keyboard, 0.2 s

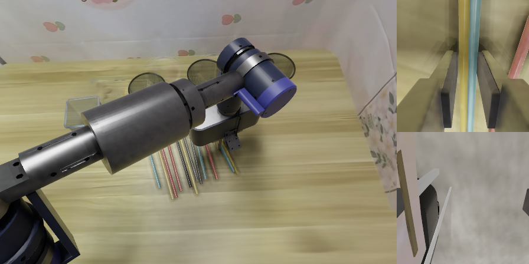R 536 496 92, -1 100 1, 100 1 2, 90. L 45 612 268, -1 100 1, -92 0 -40, 14. Camera 629, -2 90 44, 100 2 0

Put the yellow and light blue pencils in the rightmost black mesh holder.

R> x1 L> x4
